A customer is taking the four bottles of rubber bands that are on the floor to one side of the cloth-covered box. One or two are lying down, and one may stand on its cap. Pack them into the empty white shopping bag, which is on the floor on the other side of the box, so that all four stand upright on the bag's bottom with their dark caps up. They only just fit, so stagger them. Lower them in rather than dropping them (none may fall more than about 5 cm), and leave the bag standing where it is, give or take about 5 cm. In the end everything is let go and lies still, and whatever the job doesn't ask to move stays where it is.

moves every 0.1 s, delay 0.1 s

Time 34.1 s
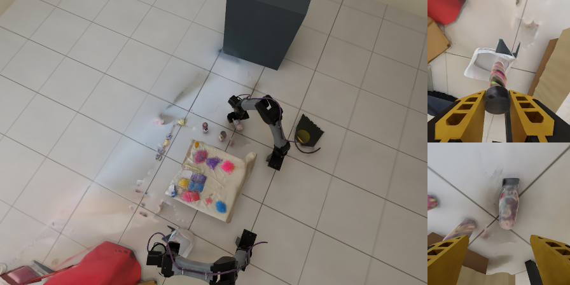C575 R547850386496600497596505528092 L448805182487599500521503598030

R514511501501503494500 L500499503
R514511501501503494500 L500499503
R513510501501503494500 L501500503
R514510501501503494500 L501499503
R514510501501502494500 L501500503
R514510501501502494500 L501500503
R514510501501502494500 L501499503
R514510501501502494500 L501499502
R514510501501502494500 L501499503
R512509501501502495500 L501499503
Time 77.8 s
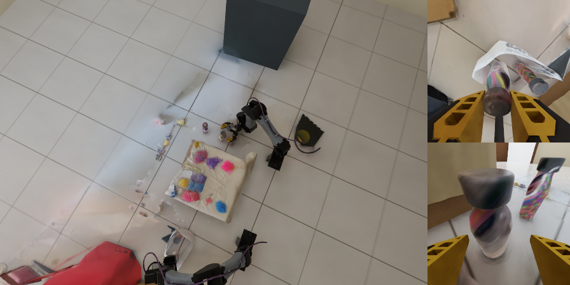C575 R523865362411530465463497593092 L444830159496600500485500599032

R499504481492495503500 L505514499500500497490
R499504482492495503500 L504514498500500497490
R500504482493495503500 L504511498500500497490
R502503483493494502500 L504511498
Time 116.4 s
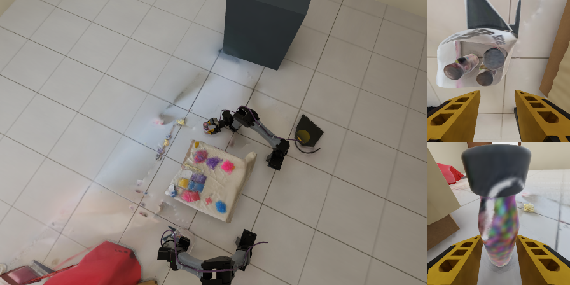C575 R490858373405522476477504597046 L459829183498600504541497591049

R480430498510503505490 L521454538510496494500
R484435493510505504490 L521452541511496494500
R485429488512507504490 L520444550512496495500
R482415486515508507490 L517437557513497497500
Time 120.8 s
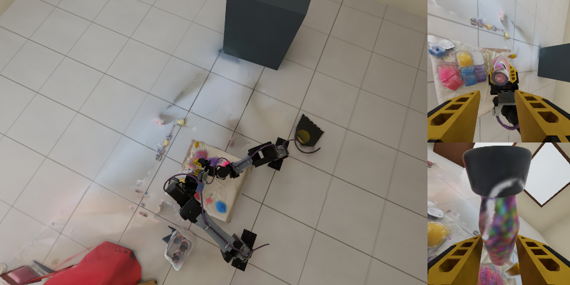C575 R473790293404501527521437575046 L473764272494581558533447578049

R500484499500501505490 L506489511505501499500
R500484499499501505490 L506489511505501499500
R500484499499501505490 L506489511505501499500
R500484499499501505490 L506489510505501499500
R500484499500501505490 L506489510505502499500
R500484499500501505490 L506490511505502499500
R500486499500501505490 L506489511505502499500
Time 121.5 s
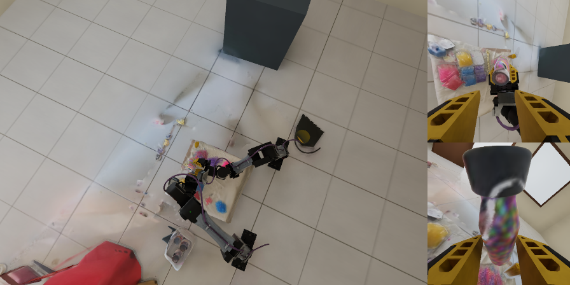C575 R473789293404500528522437575046 L473764272494581558533446578049

R500488499500500504490 L506489511505502499500
R500488499500500504490 L506489510505502499500
R500489499500500503490 L506488510505502500500
R500490499 L506488510505502500500
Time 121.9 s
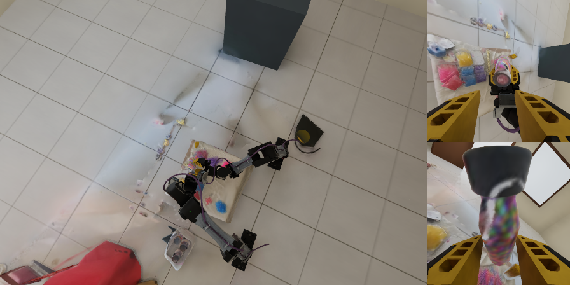C575 R473789293404499528522437575046 L473765272495581558533447578049

R500490499 L506488510505502500500
R500490499 L506488510505501499500
R500490499 L506488510505502499500
R500490499 L506488509505502499500
R500490499 L505490508505501499500
R500491499 L505492507504501499500
R500492500 L505492507504501499500
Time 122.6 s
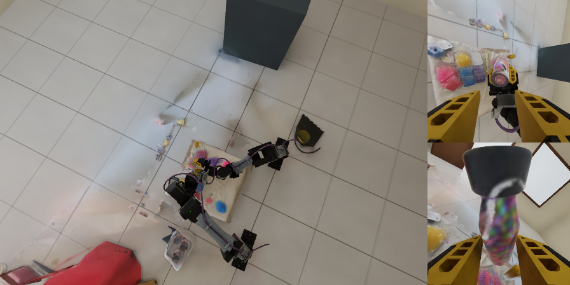C575 R473788293404498528523437574046 L473763272494580559533446577049

R501494500 L505492507504501499500
R501495500 L505492507504501499500
R501496500 L505492507504501499500
R501496501 L505492507504501499500
R500496501 L503501512504501499540
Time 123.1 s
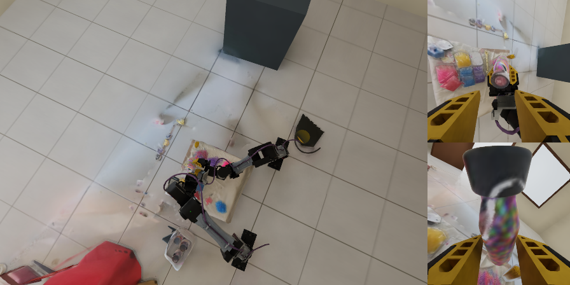C575 R472787293404497528523437574046 L473763273494580559533445577049

R500496501 L501509516503501499540
R500496501 L500512514502501499525
R501496501 L499518513500501498506
R501497501 L498520511
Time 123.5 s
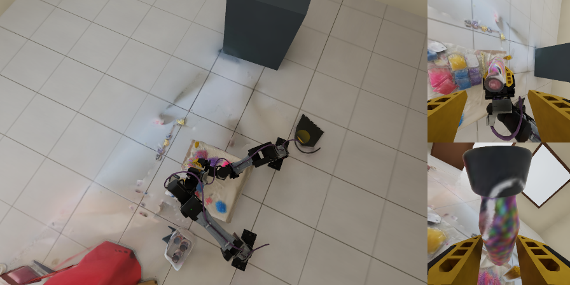C575 R472787293404497528523437574046 L473764276494578562535443575091

R500497501 L499519511
R501497501 L500517509
R501497501 L500515508
R501497501 L499514507
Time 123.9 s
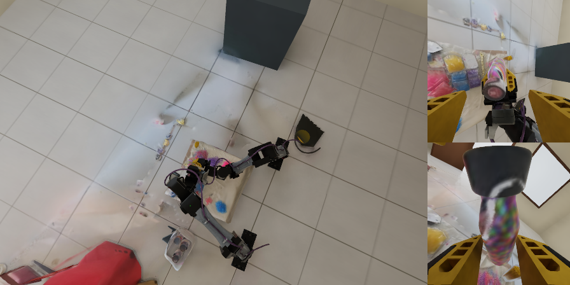C575 R472787293404497528523437574046 L473768279495578562535443575093

R501497501 L499515507
R501497501 L499515507
R501497501 L500514506
R501497501 L500512503
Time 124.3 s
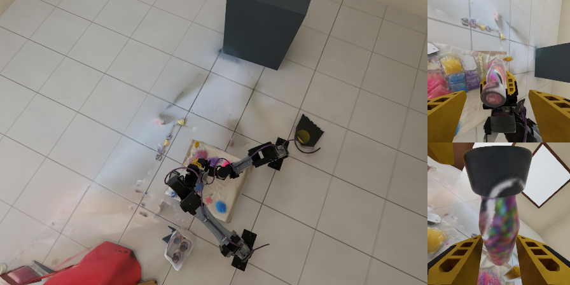C575 R472787293404497528524437574046 L472770281495578562535443574093

R501497501 L500510501
R500497501 L500509500
R500497501 L500509500
R500497501 L501509500
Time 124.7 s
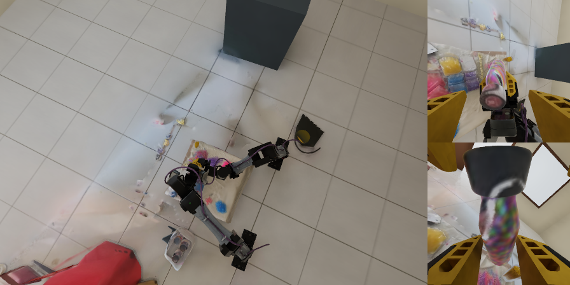C575 R472787293404497528524437574046 L472770282495578563535443574093

R500497501 L501509500
R500497501 L501508500
R500497501 L501507500
R500497501 L501507500
R501497500 L501507500
R501497500 L501507500
L501507500
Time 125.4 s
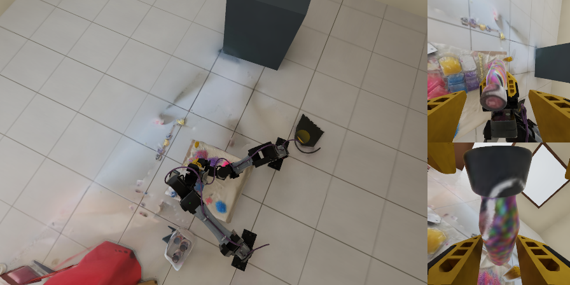C575 R472787293404497528524438574046 L472771282496578562534443574093

L500506500
L499504500
L499502500
hold
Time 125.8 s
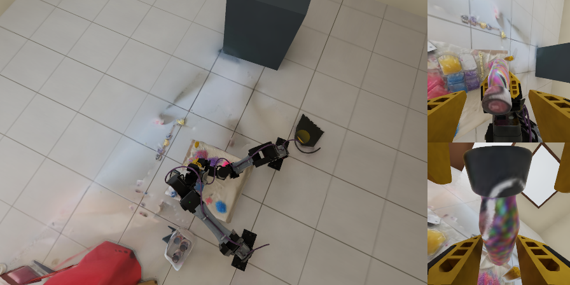C575 R473786293404497528524438575046 L472772282496579562534443575093

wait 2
R500502500
R500502500
R500502500
R500502500
R500502500
R500502500
R500502500
R500502500 L500500499500499501460
R500502500 L500500499500499501460
